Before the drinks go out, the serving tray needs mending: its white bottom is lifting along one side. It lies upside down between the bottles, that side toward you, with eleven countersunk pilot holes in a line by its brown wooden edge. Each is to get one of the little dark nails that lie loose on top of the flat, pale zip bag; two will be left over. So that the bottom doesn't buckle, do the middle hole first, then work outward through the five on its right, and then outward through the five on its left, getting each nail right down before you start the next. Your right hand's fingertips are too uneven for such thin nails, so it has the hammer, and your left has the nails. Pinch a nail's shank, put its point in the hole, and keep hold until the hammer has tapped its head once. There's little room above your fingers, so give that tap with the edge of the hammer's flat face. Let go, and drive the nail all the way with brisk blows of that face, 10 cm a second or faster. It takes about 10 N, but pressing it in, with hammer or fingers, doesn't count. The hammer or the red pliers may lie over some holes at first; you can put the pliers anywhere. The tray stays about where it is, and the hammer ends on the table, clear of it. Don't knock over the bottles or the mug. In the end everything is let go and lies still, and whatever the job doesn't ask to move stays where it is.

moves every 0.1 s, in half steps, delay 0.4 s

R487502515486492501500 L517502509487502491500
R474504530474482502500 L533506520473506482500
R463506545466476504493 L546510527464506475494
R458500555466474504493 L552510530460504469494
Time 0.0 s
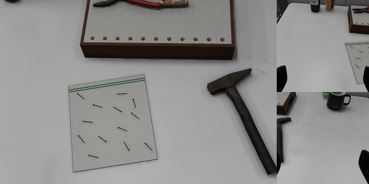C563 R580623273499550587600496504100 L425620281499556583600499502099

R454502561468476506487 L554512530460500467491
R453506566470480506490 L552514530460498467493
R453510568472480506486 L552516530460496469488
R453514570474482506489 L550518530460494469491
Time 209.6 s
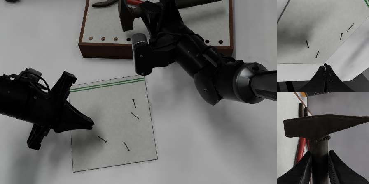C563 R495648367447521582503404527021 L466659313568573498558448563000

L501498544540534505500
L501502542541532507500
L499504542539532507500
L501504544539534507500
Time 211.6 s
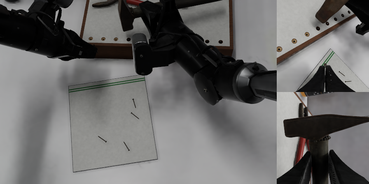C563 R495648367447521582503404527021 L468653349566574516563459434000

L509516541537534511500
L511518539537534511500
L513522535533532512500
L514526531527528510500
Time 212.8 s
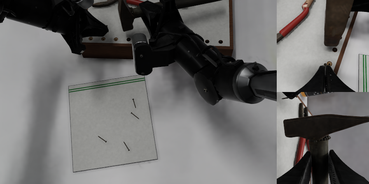C563 R495648367447521582503404527021 L473657363565573518528499404000

L508516499
L506516500
L504516500
L504516500
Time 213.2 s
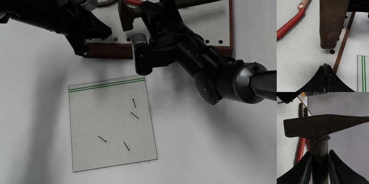C563 R495648367447521582503404527021 L474658362565574517526500403000

L504516500
L504512500
L504506500
hold
hold
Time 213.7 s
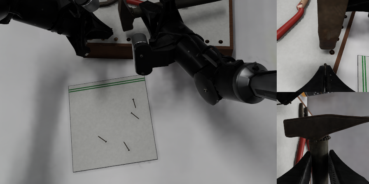C563 R495648367447521582503404527021 L474659362565574517526500403000

hold
hold
L500504496
L502506494
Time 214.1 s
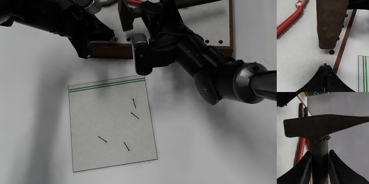C563 R495648367447521582503404527021 L475660362565574518527499404000

L502506496
L502504498
L500504500
hold
L500504500
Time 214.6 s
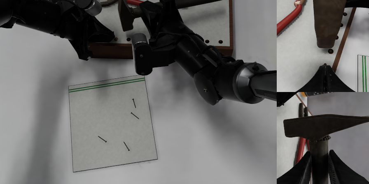C563 R495648367447521582503404527021 L475661361565574517527499404000

L500504500
R500498500 L500506500
R498496500 L500508500
R496494498 L500508500
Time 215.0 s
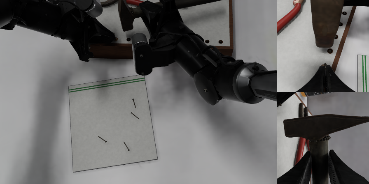C563 R495648367447521582503404527021 L475661361565574517526499404000

R494492498 L500510500
R490490497 L498510498
R488486495 L498510498
R486488495 L498510496
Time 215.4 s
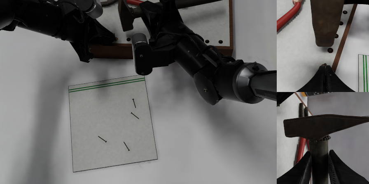C563 R495648367447522582503404527021 L475662361565574518527500404000

R483488493 L498510496
R486490495 L498510496
R486494495 L498510496
R490498497 L498510494
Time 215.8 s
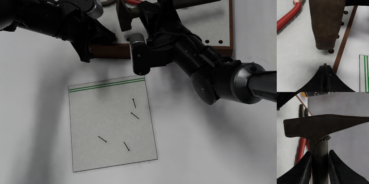C563 R493648366447522582503404528021 L475662362565573518526500404000

R492502497 L495510492
R496506498 L495510492
R496508498 L495510492
R498506498 L495506492
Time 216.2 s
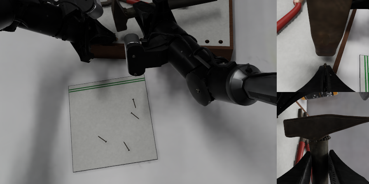C563 R491647366447521582503404527021 L475662362566573518527500404000

L495506492
L498506494
L498506494
L498506496
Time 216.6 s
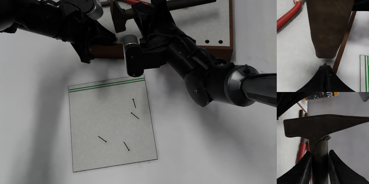C563 R491648366447522582503404528021 L475663362566573519527500404000

L498506496
L498506496
L498506496
L498506496
L498504496
L498504496
L498504496
L500504496
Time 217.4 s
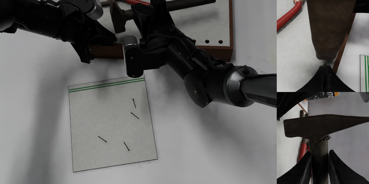C563 R491648366447522582503404527021 L475663362566573519527500404000

R494474498 L500504496
R490446499 L500504496
R492480499 L498504496
R494518500 L498504496
R498560502 L500504496
R502586502 L500504496
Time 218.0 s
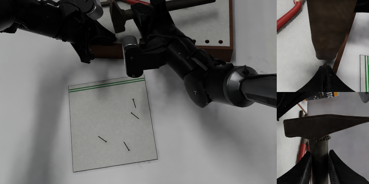C563 R490647365447522582502404528021 L475663362566573519527500404000

R502534500 L498504496
R502474498 L498504496
R502452498496498494490 L498504496
R502450498492500507490 L500504496
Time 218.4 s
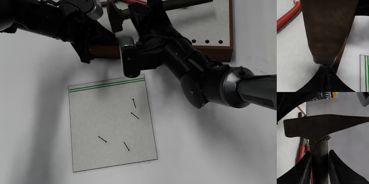C563 R489651366447520583504404526021 L475663362566573519527500404000

R502458500491500519490 L500504496
R502470502490500527490 L498504496498502502514
R502480502488500531490 L498504496498502502512
R502482502494500523490 L486490495500502502508
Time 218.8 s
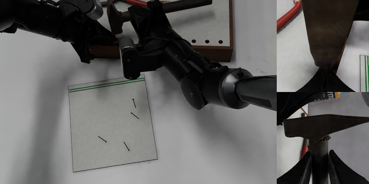C563 R489646366446520582504404527021 L475663362566573519527500404000

R504486502497500512490 L472478498
R502520502503500488490 L451464487500494502500
R498552500510502469490 L435450483502486502500
R494578498513502457490 L428440479502484506500
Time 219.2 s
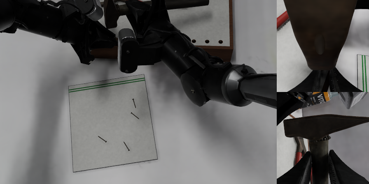C563 R488643365444517581518407532021 L476663361566573517526499403011

R492590495513502451490 L432430479505488510500
R498532498503500484490 L440424472505492518500
R506480504493500513490 L443426464506498524500
R516458505482500533490 L450432451502502532500
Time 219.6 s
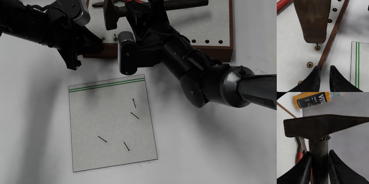C563 R488649365446520582507404528021 L466661355562576517529497404011

R520434505481500543490 L456438443501506536500
R512474503493500515490 L468446440501508540500
R502526500503500484490 L479454437501512544500
R496572494509500459490 L492460440503516544500
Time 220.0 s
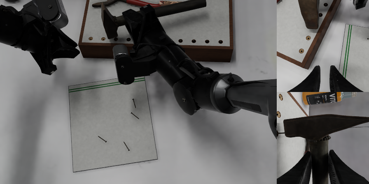C563 R487650365446519582507404527021 L456653348551584517530502405011

R491594491509500451490 L496466444505518544500
R498538496501500482490 L502470448507520542500
R506480504493500513490 L507474451509522539500
R514458505482500533490 L513476455511524539500
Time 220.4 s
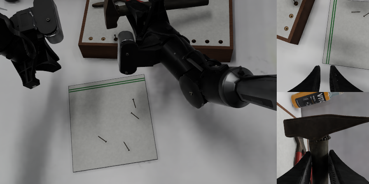C563 R488649365446519582507404527021 L451649337529595512521506402011

R518434505481500543490 L515480459511526537500
R512472505493500517490 L520482465513528535500
R504526502503500484490 L522484468514528533500
R496572494509500459490 L526486470518530531500
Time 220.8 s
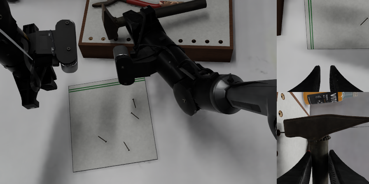C563 R487651365446520582506404527021 L451648327505599510504510401011

R491594491511500451490 L528488472518532529500
R498538496501500482490 L530490476518534527500
R506478504493500513490 L531492480518534525500
R514458505482500533490 L535496481520534523500
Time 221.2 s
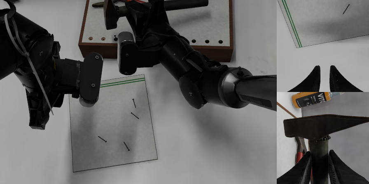C563 R488649365446519582507404527021 L455650319486598514482512402011

R518432505481500543490 L535500481520534523500
R512472505493500517490 L537504483518534523500
R504526502503500484490 L539506483518536523500
R496572494509500459490 L543510485518536523500
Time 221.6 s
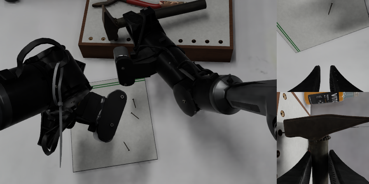C563 R487651365446520582506404527021 L459651314474593526458514410011

R491594491509500451490 L543512487520536523500
R498538496501500482490 L547514489520536521500
R506478504493500513490 L549516490522536521500
R516458505484500533490 L558522494519534519500
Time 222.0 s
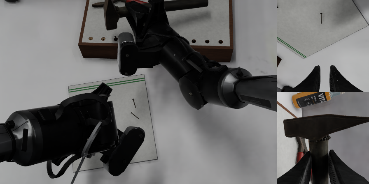C563 R488650365446519582507404527021 L465654310467585541437512424011

R520432505483500543490 L562528498519530517500
R512472505493500517490 L560528502513520509500
R502524502503500486490 L561522506508510503500
R496570496509500461490 L553514508
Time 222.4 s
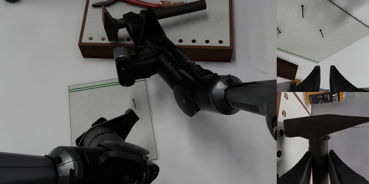C563 R487652365446520582506404527021 L472659307466576556419507441011

R491592491509500451490 L545508509
R498536496501500482490 L530498506504496494500
R506478504493500513490 L524490504504496494500
R514456505484500533490 L518486505504498494500
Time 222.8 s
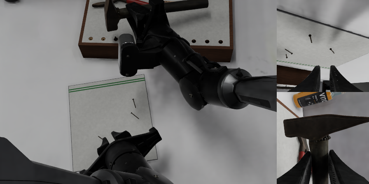C563 R488650365446519582508404527021 L479666307466571562413502450011

R518432505483500543490 L516486503504498494500
R512472503493500517490 L516486503502498494500
R504524502503500486490 L516486503502498494500
R498570496507500459490 L512488501502498494500
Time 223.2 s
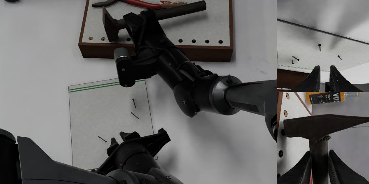C563 R487652365446520582506404527021 L481668307466571562413502450011

R493586492509500455490 L506492500
R491568493506500466490 L504494500
R496518498501500486490 L502494500
R504508502492500497490 L502496500
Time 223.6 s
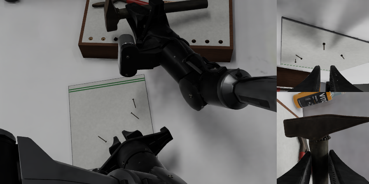C563 R488651365446518582508404527021 L482667308467571563413504450011

R508502503488500505490
R508496503488500507490
R506490504490500507490
R508484505492500507490
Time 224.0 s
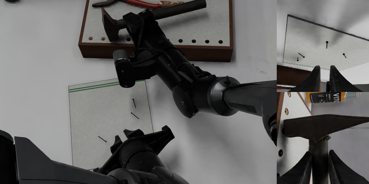C563 R486654365448519583498402521021 L483666308467571563414505450011

R508478505494500506490
R509476507495500508490
R509476507497500508490
R506480506496500506490
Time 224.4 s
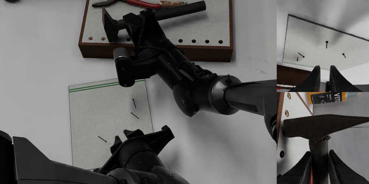C563 R486653365447521582502403526021 L483666308467571562414505449011

R506486506
R506490504
R506492504
R506494504
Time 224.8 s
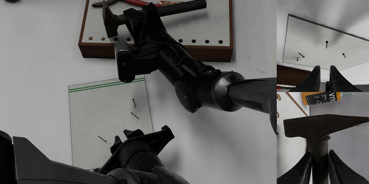C563 R487651365446520582506404527021 L483666308467571562414505449011

R506494504
R504494504
R504498502
hold
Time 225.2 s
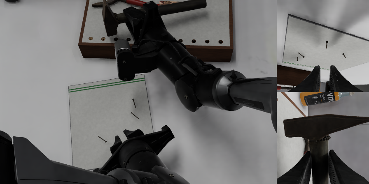C563 R487650365446520582506404527021 L483666308467571562414505449011

hold
hold
hold
R506486498495500516490 L500508500500500502500
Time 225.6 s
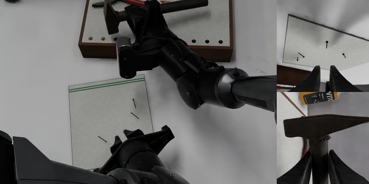C563 R487649366446520582507404528021 L483666308467571562414505449011

R512470495490500533490 L500514498500500504500
R506502494497500512490 L500520498498500506500
R498540494507500485490 L500526498499500508500
R489572493513500461490 L500526498499500510500
R487596489513500451490 L498526498499500510500
R492542495505500482490 L498524498499500508500
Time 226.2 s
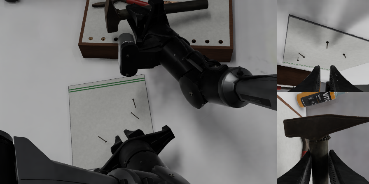C563 R488647366445518581517407532021 L483667308467571562414504449011

R500480502497500514490 L496522496
R510458501486500533490 L496520496
R514434503485500545490 L498520498
R508476501495500516490 L498520498
